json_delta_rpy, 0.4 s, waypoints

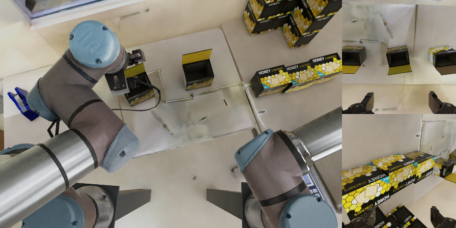R 571 -771 269, 38 66 -65, -19 74 65, 88. L 421 169 556, 40 10 -91, -25 97 0, 87. Camera 76 -2 1160, 30 3 -95, 0 -100 -3

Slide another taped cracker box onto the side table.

{"done": true}
